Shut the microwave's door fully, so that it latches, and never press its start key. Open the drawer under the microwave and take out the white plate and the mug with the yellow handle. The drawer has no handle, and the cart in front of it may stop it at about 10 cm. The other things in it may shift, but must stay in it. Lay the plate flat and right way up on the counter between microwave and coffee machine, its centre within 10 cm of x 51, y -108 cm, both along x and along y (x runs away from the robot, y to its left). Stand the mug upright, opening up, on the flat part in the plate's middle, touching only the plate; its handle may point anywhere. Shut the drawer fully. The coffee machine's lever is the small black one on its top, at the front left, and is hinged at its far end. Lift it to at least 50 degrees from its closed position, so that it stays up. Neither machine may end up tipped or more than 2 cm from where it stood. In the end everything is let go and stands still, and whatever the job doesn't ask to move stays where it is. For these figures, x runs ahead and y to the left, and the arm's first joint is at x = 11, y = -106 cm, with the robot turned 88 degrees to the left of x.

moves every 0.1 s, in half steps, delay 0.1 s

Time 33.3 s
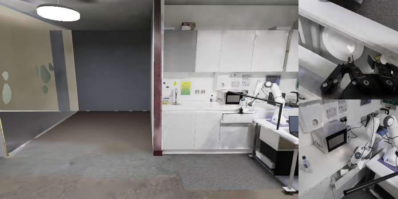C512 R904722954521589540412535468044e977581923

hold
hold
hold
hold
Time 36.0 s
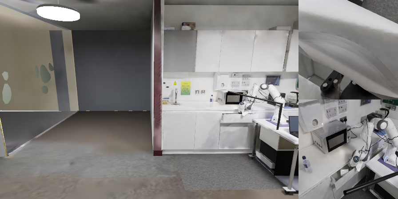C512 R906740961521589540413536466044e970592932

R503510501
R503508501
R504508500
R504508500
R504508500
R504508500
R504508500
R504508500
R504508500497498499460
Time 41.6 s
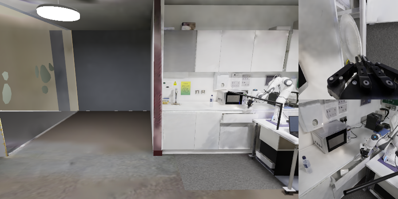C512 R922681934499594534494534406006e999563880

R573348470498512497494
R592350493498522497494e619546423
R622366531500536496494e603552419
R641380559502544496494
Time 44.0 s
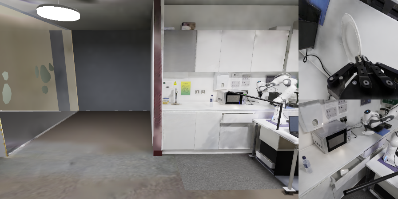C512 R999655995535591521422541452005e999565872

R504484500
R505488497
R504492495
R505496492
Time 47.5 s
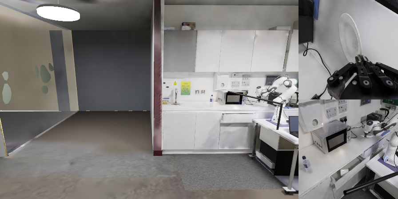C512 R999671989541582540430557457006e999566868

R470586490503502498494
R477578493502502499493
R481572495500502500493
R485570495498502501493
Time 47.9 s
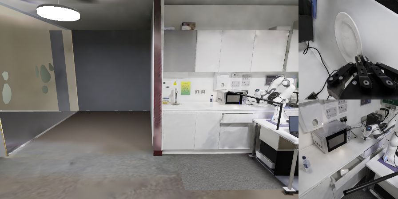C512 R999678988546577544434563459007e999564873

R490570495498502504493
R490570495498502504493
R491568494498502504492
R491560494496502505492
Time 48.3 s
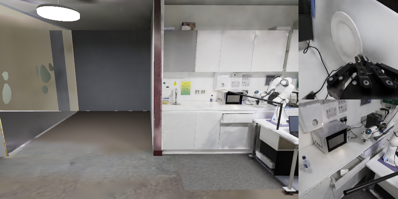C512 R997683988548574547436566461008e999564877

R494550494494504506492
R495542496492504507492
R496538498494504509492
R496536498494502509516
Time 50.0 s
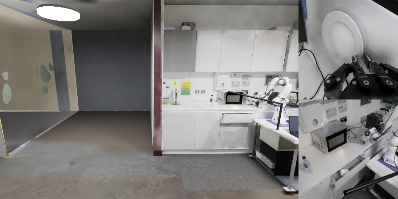C512 R997690987547577544434563460024e999563884

R501496497
R503496498
R503496498
R506498499
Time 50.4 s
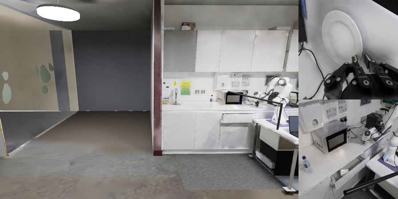C512 R996690987547577544434563460024e999563884

R505498497
R505500497
R505500497
R505500497
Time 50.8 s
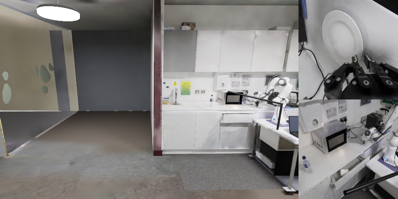C512 R996690987547577544434563460024e999563884

R503500498
hold
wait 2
R493488492
R484474486
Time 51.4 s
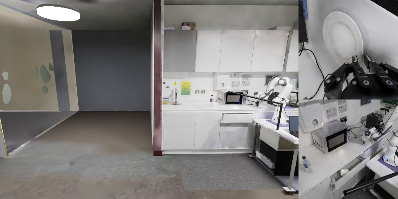C512 R997690987547577544434564460024e999563883

R470458478501500502476
R461444474502500503476
R421438482493504516479
R388434493486508527489
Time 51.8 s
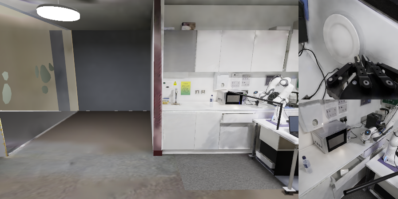C512 R992685983546578542432562460006e999563879

R353434505479512539500
R334436516475514543500
R326442522471516545500
R321452522470516546500
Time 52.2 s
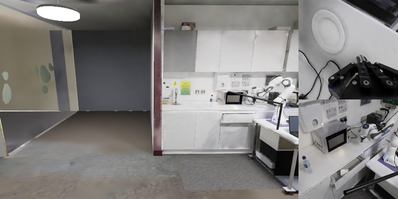C512 R972674981531589533420543459000e999564877

R318464517469518542500
R315474512470520539500
R314490498475520532500
R312500488478522525500
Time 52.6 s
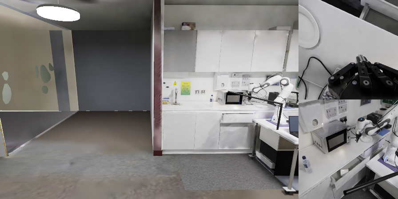C512 R946666980510598519409517461000e999562885

R315518469483526518500
R317530457486528511500
R321542445490528506500
R324548438492528502500
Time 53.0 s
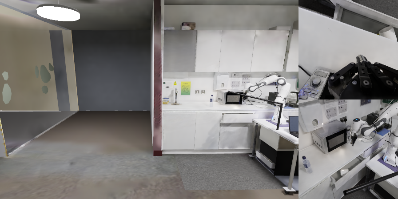C512 R920666973500599511405504468000e999563895

R327550439494530501500
R329552442497530499500
R329554445497530499500
R329554445497530499500
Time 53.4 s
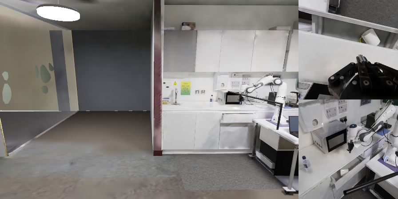C512 R897671959499600509402501479000e999566904

R328560448496528498500
R330564451496528498500
R344584463499526498500
R359604476499524498500
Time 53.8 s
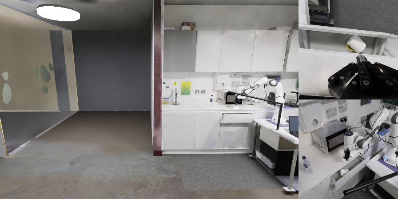C512 R874677947499600507401500488000e985573912

R389626498499520498500
R412640516501516497500
R431646528502512499500
R436646534503510501500
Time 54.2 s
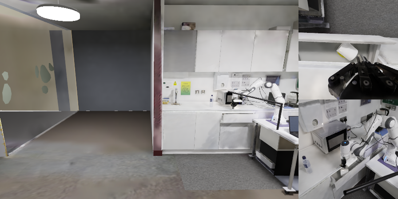C512 R861692942501600506400502494000e971584918

R444630532502508503500
R451612527502508503500
R461576524503508505500
R469546521505508504500
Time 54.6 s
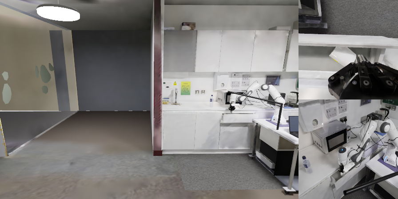C512 R856709944503600505400503495000e963593922

R475526520505508504500
R478516518505508504500
R483516518505508504500
R487520517504508502500
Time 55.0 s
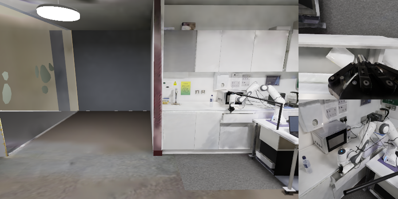C512 R854711945502600505400502495000e961596923

R489522513504506502500
R489518509
R493512504
R496502500
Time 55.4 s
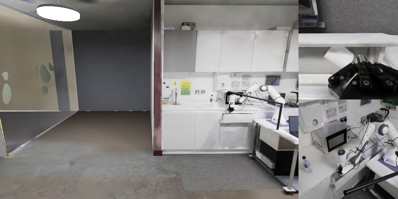C512 R853714947501600507400501498000e960598923

R497496499
R500494500
R502494499
R504496500
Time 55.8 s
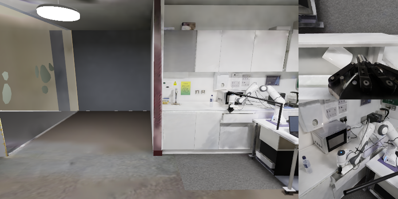C512 R852714947500600507400501499000e959599923

R506498499
R506498499
R506498499
R506498499
R506498499
R505520501
R505542504
R503572505
R496596505
R493602504
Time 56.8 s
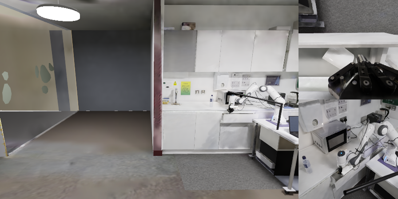C512 R853718947502600508400502498000e958600924

R490598503
R491578512507500503500
R492558521514500503500
R493536527521500504500
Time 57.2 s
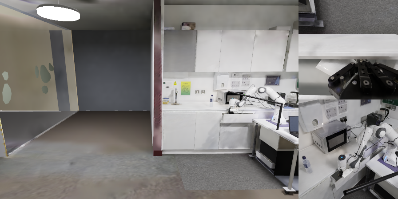C512 R855731948502600509400502498000e955606924

R499520529524502502500
R504510530527502502500
R509506530527500502500
R516504530527500502500
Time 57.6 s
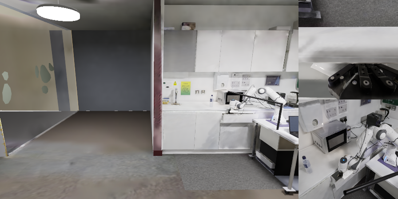C512 R855734953502598521400502498000e953607921

R521502531529500501500
R529500532527500502500
R531498528526500501500
R534496526524500502500
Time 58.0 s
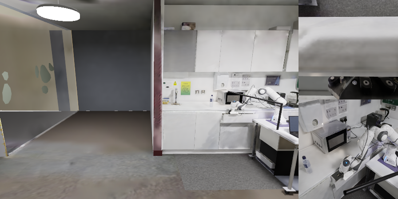C512 R856735958501593536400502498000e951607917

R537496522522500501500
R539496521520500502500
R537498519520500502500
R541498517517500501500
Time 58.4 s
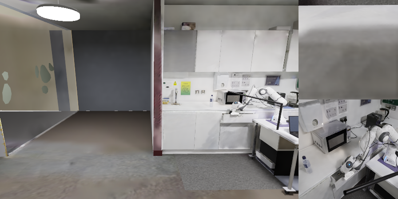C512 R859735962501589546400502498000e951606913

R542500515516500500500
R544500506510500501500
R545500501505500501500
R547500497
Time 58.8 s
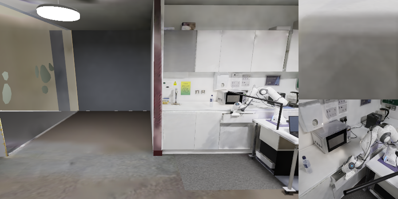C512 R864735966501584555400502499000e951604910

R549498496
R550498493
R551500492
R550500490
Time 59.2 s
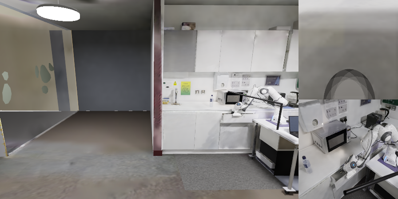C512 R870735967500583556400501499000e952601909

R549502489
R538502489
R526502489
R510490475491500501500
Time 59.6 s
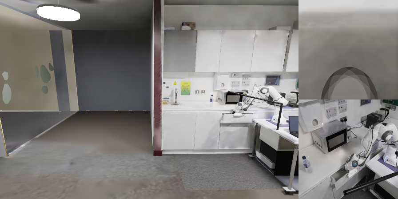C512 R875734967500583556400501499000e954599909

R499480463486498499500
R492464449478500499500
R489452439471498499500
R499438437467498496500
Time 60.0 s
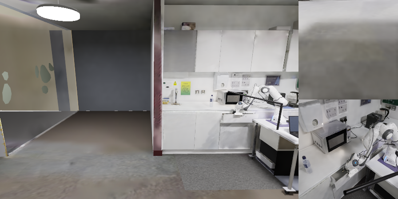C512 R874732962499586552400500499000e956596909

R514426438466498495500
R542428446468496494540
R564434452469492495540
R589450465474488495540
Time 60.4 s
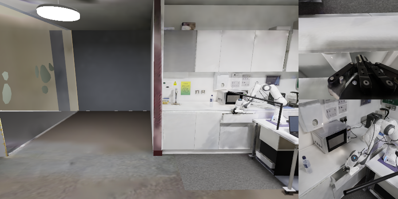C512 R873723954499592538400499499008e963589911

R604464474477486497540
R598474480480484498540
R590480483482486501540
R561486484487488501540
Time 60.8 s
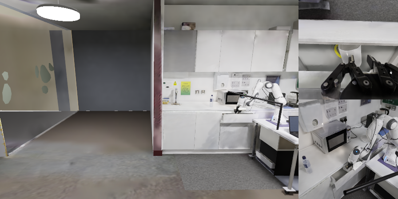C512 R886718952499595530400500494045e972580912

R533488485489492502537
R512492486494494501527
R500496488494496501518
R497498490494496501509
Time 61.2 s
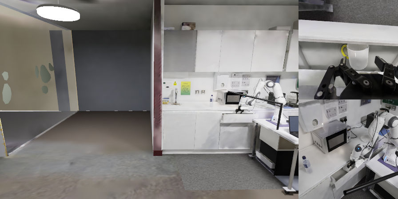C512 R892716951498596527400500491083e977577912

R496498493496496500500
R496498498
hold
hold
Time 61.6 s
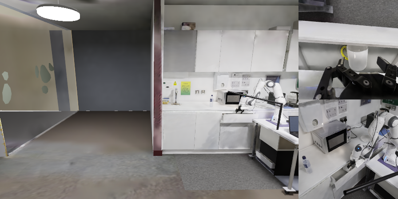C512 R892716950497597525401500489087e978576912

hold
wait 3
R498516508505494501500
R499532517513488502500
R498552527518482503500
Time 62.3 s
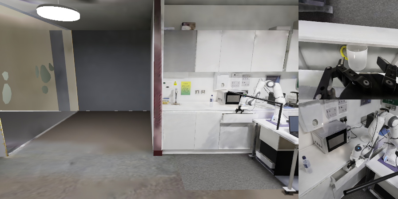C512 R892716950496597525401499488087e978577912

R497572530520482502500
R495580526514488503500
R490580522508494502500
R486568523
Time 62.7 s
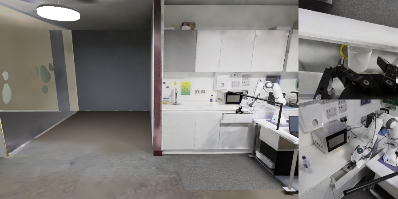C512 R893723954492595532402499479087e974580913

R480556524
R479548522
R480546521
R482544520
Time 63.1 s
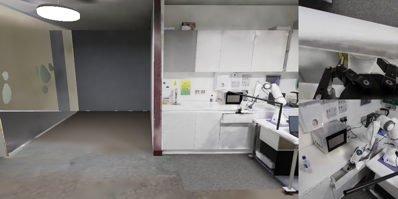C512 R893730955492595532402499478087e969583915

R482544520
R484536517
R487528513
R488522512
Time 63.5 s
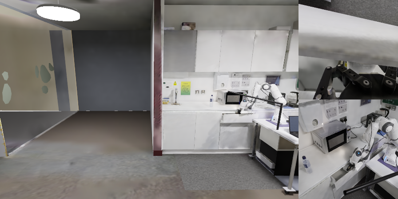C512 R892734957492595532402499478087e966587916

R489516509
R490514511
R492514510
R491514508
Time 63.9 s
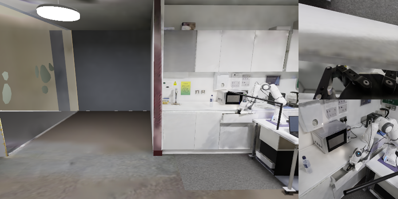C512 R891735958492594532402499478087e966588916

R493512504
R495506503
hold
hold
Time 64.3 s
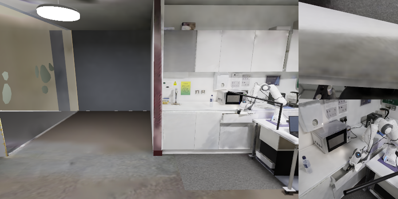C512 R890737958492594534402499478087e964589916

R500496500
R502496499
R502496499
R502496499
R502496499
R502496499
R502496499
R502496499
R502496499500500500460
R502496499500500500460
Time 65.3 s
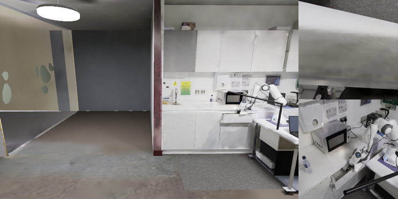C512 R890737959492594534402499478087e963589916

R503496498500500500460
R503496498500500500460
R503496498500500500460
R503496498500500500460
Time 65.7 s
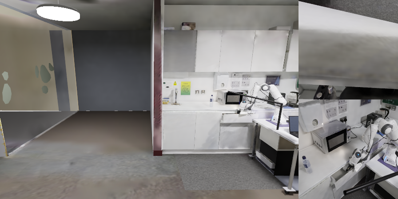C512 R890737958492594534402499478082e964589916

R503496498
R503496498
R502496499
hold
R500486493497508499490
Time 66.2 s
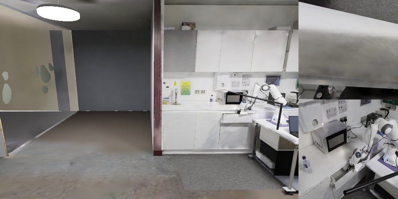C512 R891737958492594534402499478082e964589916

R499476487493516497490
R504466479490526495490
R506458475488532491490
R511456479490528492490
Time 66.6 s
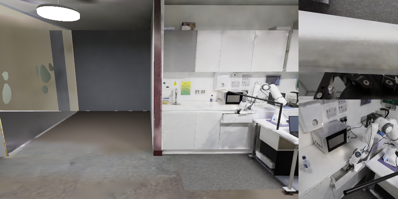C512 R890734956494595531401498486082e965587916

R512458486493522492490
R513464494500514493490
R514472501506508494490
R512476504509506495490
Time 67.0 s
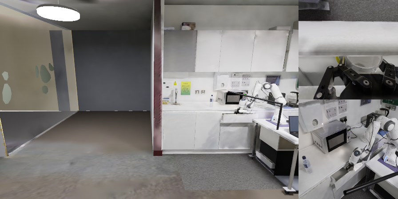C512 R890728954498595530400499496082e969584914

R510476505511504495490
R510476508511504495490
R508476509511504495490
R506472513510504497490
